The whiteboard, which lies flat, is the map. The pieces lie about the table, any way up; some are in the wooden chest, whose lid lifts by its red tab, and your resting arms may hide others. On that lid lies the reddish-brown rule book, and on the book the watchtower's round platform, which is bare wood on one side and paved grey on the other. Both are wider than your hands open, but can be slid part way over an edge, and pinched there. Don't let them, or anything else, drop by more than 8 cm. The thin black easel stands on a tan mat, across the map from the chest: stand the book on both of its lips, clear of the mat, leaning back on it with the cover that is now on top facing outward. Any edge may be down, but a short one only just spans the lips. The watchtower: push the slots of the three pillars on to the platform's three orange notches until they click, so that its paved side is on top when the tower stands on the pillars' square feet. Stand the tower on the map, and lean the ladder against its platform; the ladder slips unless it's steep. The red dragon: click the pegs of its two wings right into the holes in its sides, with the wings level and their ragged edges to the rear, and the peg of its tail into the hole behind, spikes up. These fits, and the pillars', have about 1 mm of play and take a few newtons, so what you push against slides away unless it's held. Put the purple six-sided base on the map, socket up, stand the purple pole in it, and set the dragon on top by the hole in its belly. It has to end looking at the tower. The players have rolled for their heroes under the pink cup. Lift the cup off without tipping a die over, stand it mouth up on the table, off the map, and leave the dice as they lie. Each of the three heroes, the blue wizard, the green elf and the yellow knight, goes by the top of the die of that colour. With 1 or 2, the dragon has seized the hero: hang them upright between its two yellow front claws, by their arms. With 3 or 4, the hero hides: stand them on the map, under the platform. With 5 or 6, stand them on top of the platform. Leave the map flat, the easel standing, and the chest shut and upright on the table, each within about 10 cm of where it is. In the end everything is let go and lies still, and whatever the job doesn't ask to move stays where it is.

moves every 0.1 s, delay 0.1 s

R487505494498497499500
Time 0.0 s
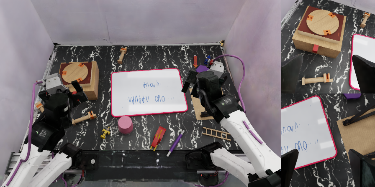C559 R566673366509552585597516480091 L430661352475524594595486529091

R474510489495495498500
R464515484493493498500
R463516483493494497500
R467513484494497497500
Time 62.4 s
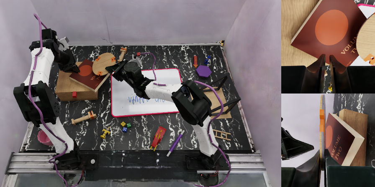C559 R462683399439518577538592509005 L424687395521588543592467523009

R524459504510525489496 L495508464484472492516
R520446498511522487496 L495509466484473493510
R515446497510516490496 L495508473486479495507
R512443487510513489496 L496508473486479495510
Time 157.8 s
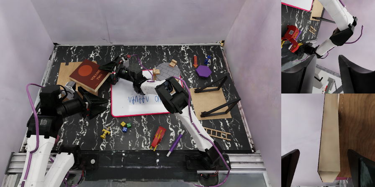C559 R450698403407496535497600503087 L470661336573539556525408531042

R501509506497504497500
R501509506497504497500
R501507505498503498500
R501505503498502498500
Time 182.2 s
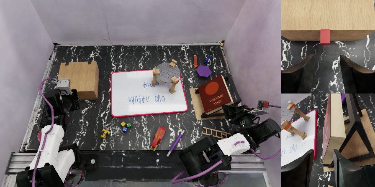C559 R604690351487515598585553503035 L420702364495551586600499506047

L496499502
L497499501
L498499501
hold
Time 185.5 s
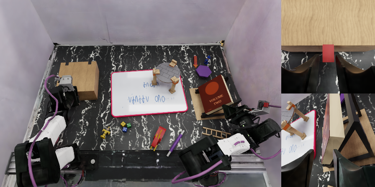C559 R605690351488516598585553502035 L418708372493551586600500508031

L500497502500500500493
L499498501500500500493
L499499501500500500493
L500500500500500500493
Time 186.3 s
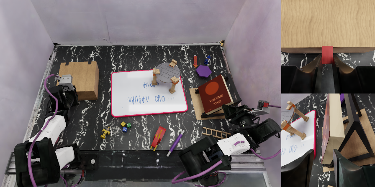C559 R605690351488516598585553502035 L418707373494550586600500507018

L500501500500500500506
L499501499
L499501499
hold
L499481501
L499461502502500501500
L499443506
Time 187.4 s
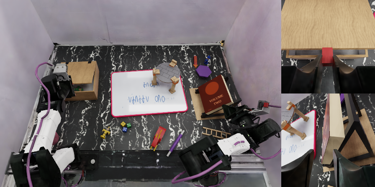C559 R605690351488516598585553502035 L418685377494547588600500507019

L498443530504499501500
L497445536504499500500
L497448540505499500500
L497452545505499500500
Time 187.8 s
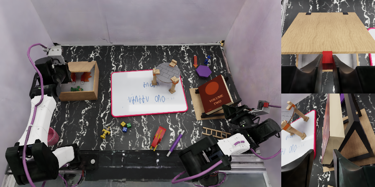C559 R605690351488516598585553502035 L417671386494545589600500506018

L497456548505499500500
L496464547504499500500
L496471545504499500500
L497479536503499500500
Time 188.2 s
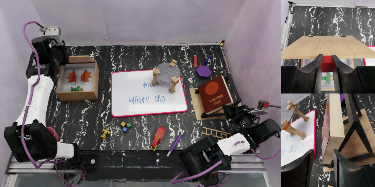C559 R605690351488516598585553502035 L416658401494542591600500506019

L498483537503499500500
L498485539
L497487538503499500500
L496490540503499500500
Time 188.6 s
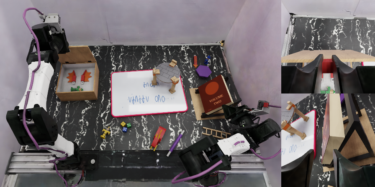C559 R605691351487516598584553502035 L415653413494539592600500506018

L497493540
L498494540503499500500
L498497537
L498500529
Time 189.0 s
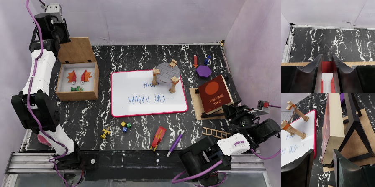C559 R605691351487516598584553502035 L414651426494537593600500506018

L498501526502499500500
L498501522
L499502518
L499502516
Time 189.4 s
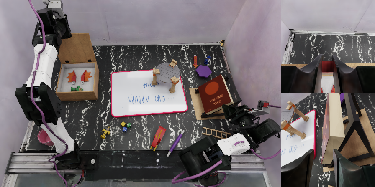C559 R605691351487516598584553502035 L414651433494536593600500506018

L499502513
L499502512
L499502511
L499502511501499500500
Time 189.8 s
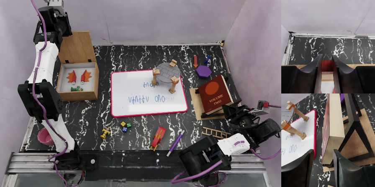C559 R605691351487516598584553502035 L414652438494535593600500506018

L500501509
L500501506
L500501505
L499501504
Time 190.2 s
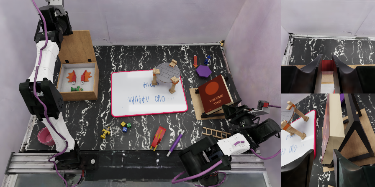C559 R605691351487516598584553502035 L414652439494535594600500506018

L499501504
L499501504
L499501503
L499501502
L500500501
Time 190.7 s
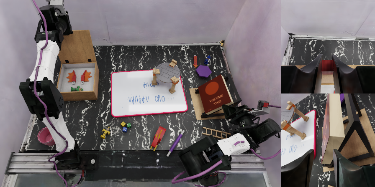C559 R605691351487516598584553502035 L414652440494534594600500507018

hold
L500500501500500500516
L499500500500500500516
L500500500500500500513
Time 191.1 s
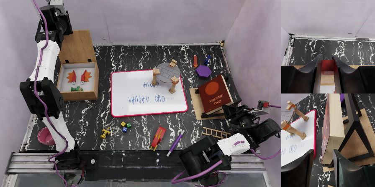C559 R605691351487516598584553502035 L413652440493534594600500507027

L502497499
L502496499
L501496498
L501496498
L501490498501501500514
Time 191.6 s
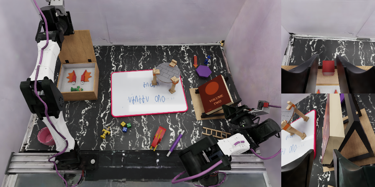C559 R605691351487516598584553502035 L413653440492535593600500508034

L502485498500501500514
L501485498500501500510
L501493498
L501510497496500500500
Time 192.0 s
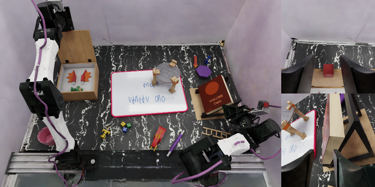C559 R605691351487516598584553502035 L413646441492530595600500508047

L502518497494501499500
L501517497494501499500
L500518497494500499500
L501517498494501500500
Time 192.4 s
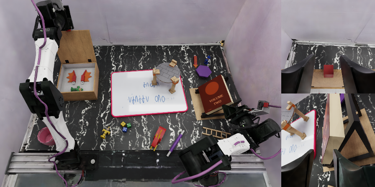C559 R605691351487516598584553502035 L413645440492531595600500508047

L501514499496501500500
L501512500497501500500
L501508500
L501504500
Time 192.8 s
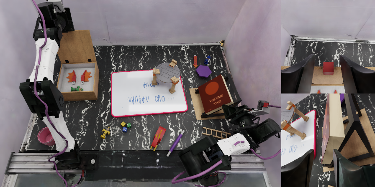C559 R605691351487516598584553502035 L413648440492534594600500508047

hold
hold
hold
L501498500
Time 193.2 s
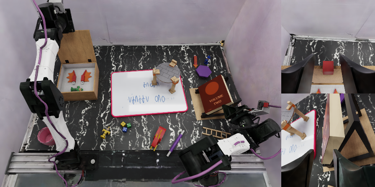C559 R605691351487516598584553502035 L413650440493535594600500508047

L500497500
L500497500
L500496500
L500496500
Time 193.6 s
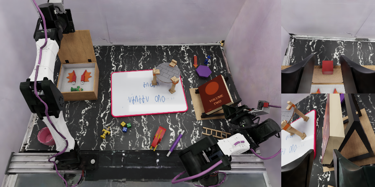C559 R605691351487516598584553502035 L413650440493535593600500507047

L499496500
L499496500
L500496500
L499496500
L500496500
L500496500
L500491490
L501485479
L502480468
L502469460
L502471459500502502500
L503482461496505504500
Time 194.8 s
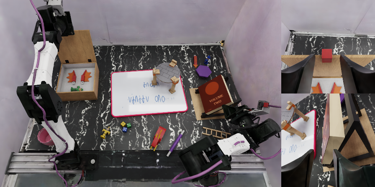C559 R605691351487516598584553502035 L414647433493535593600500507047

L502505467489510507500
L502526472483514509500
L502538474479517511500
L504540474478519512500
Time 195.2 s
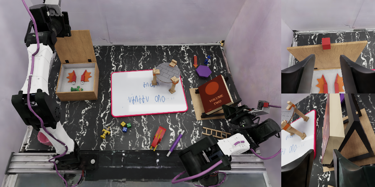C559 R605691351487516598584553502035 L415644425499538592600507498047

L505538475479520512500
L506536477479520512500
L505535478480520512500
L504535477479520512500
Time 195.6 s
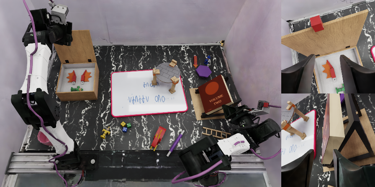C559 R605691351487516598584553502035 L416653419509554584596516479047

L504536476479520512500
L504535475479521512500
L504535474479521512500
L505535473478521512500
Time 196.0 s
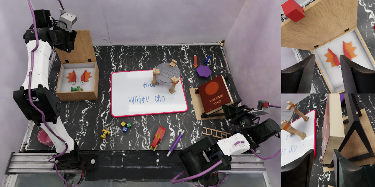C559 R605691351487516598584553502035 L417662415515568571588523459047

L505535472478521512500
L506534471478521511500
L506534470478521512500
L508533470478521512500
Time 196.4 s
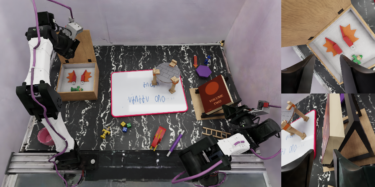C559 R605691351487516598584553502035 L417670410518581556577524441047

L508533470478521513500
L506532470478520513500
L503532470478520514500
L502531469477520514500
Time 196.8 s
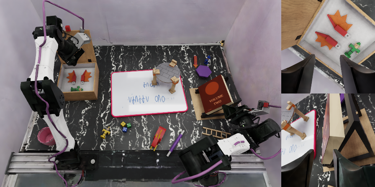C559 R605691351487516598584553502035 L419679405518590539561520424047

L502530469477520515500
L502530468477520515500
L501529468477520515500
L500529467477520515500
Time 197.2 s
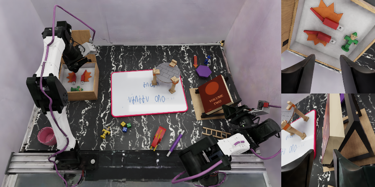C559 R605691351487516598584553502035 L420687401512597522544514411047

L499533464475520515500
L499536462473520515500
L499534463473519515500
L498530465475518514500
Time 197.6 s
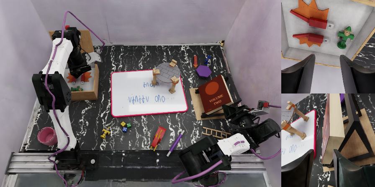C559 R605691351487516598584553502035 L422695396503600507526506404047

L497523469478515512500
L495519471482511509500
L494515475485507507500
L495515476487505506500
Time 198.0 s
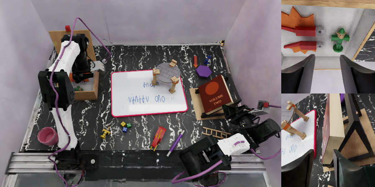C559 R605691351487516598584553502035 L422702393494600495513496401047

L496512480489504505500
L497512482490503504500
L498510483491503504500
L498511483491503504500
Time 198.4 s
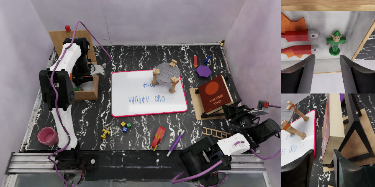C559 R605691351487516598584553502035 L421705391492599491511492401047

L498509483492503503500
L499505485492503503500
L499501486493502503500
L499499486493502503500
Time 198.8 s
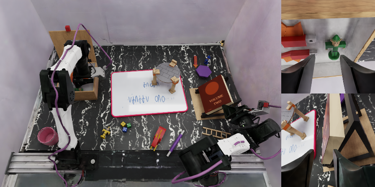C559 R605691351487516598584553502035 L421708390492599490511491401047

L499499486493502503500
L499499485492502503500
L499499485492502502500
L499499485493501502500
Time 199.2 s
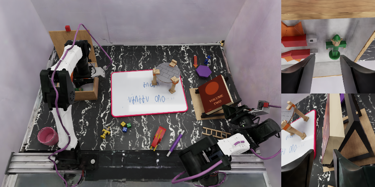C559 R605691351487516598584553502035 L421708390490599490510491401047

L499500488494500501500
L499501492496500501500
L500501495
L500502498
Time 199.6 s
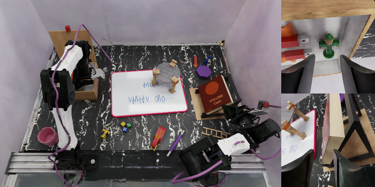C559 R605691351487516598584553502035 L421707387489598485509486401047

hold
L500502500
hold
hold
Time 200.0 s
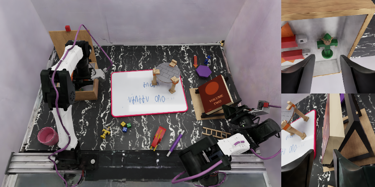C559 R605691351487516598584553502035 L421707386489598484509485402047

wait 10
L500506500
L500510499
L499513499
L499510501
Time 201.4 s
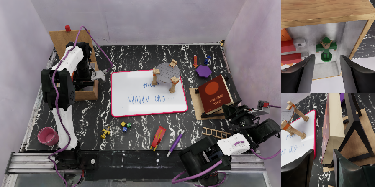C559 R605691351487516598584554502035 L421710385489598483509484402047

L499507503
L499506502
L499506501
L499504501
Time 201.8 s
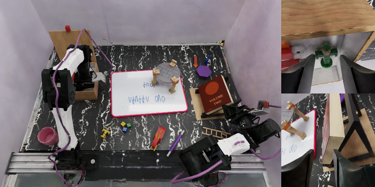C559 R605691351487516598584554502035 L421713385489598483509484402047

L498503502
L498502503
L498501502
L498499501
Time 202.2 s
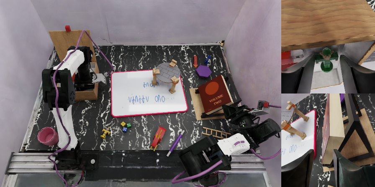C559 R605691351487516598584554502035 L421715385489598483509484402047

L499498501
L499497501
L499497501
L498497501
L499497501
L500497501
L500497501
L500497501
L500497501
L500497501
L500497501
L500497501
L500497501
L500497501
L500497501
L500498501
L500498501
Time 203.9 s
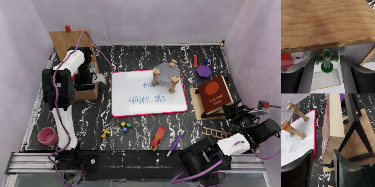C559 R605691351487516598584554502035 L421715385489598484509485402047

hold
hold
hold
hold
L500500500500501500460
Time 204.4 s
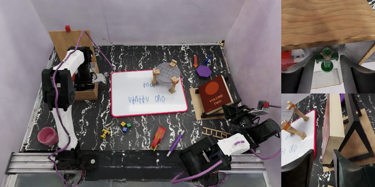C559 R605691351487516598584554502035 L421715385489598484509485402047

L500500500500500500460
L500500500500500500460
L500500500500500500460
L500500500500500500460
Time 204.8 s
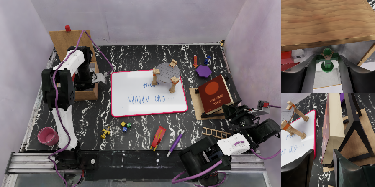C559 R605691351487516598584554502035 L421715385489598484508485401041

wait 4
L500487500
L500475500
L507462502500500498490
L515454502500500495490
L528460500500500492490
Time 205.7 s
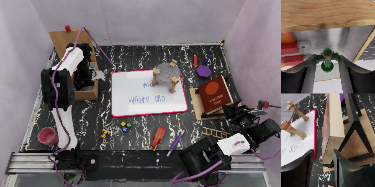C559 R605691351487516598584554502035 L421707389489599488508489401041

L540471497498500488490
L550481495497501486490
L541489494497499488490
L541493495497499487490
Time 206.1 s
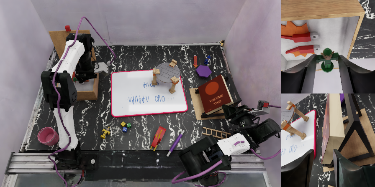C559 R605691351487516598584554502035 L430697391496600493504493400041

L542496495497500487490
L549492498498501486490
L543496498498501488490
L545498497498502488490
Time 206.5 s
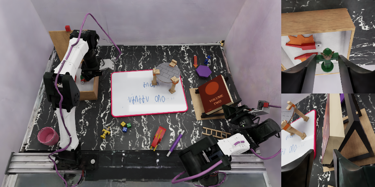C559 R605691351487516598584554502035 L442692392507600497499497400041

L545502496498504489490
L551499497499506488490
L544499498500505489490
L546499499502507489490
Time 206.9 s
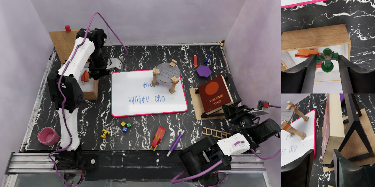C559 R605691351487516598584554502035 L452691391513599497492498400041

L546500499504509490490
L546499499505510491490
L552498497508513491490
L555497495510516490490
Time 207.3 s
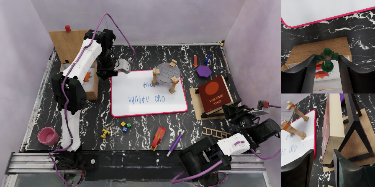C559 R605691351487516598584554502035 L463691391518598499483502401041

L545498496509514491490
L547498496510516491490
L548499496512517492490
L541502497510514493490
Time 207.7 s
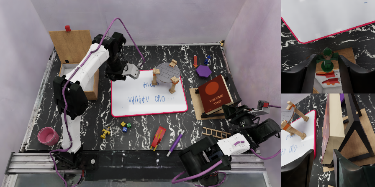C559 R605691351487516598584554502035 L476689388523597505467513406041

L545502492512516494490
L545500492514516494490
L536501494512513495490
L537500490514514496490
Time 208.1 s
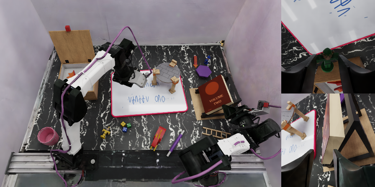C559 R605691351487516598584554502035 L486690383526596509455521413041

L536501488517513496490
L530504488515511497490
L527501481516508498490
L522499479518503498490
